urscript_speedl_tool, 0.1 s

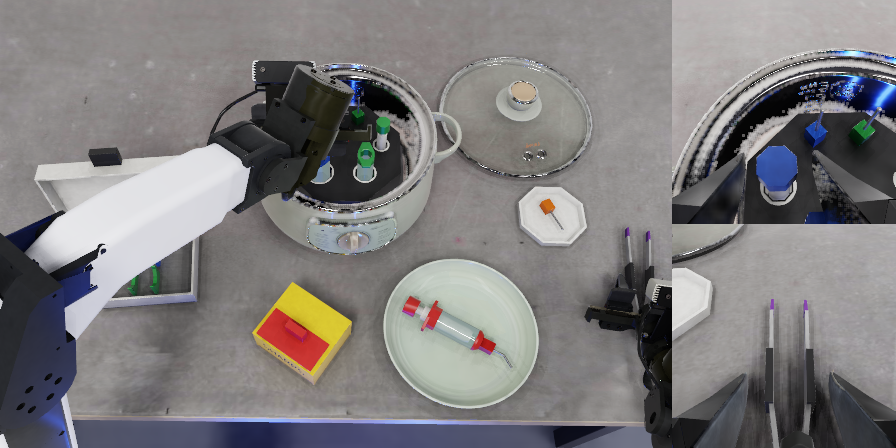R 405 738 299, 16 48 86, 98 -1 -18, 50. L -44 609 473, 2 64 77, 100 0 -3, 41. Camera 754, 0 88 47, 100 0 0

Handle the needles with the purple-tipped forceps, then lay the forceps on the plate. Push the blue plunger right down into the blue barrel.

speedl(in_tool([-0.026, 0.003, 0.012, 0.00, 0.00, 0.00]), a=5) # right
rq_move(111) # right
speedl(in_tool([-0.003, 0.001, 0.001, 0.00, 0.00, 0.00]), a=5) # left
rq_move(146) # left
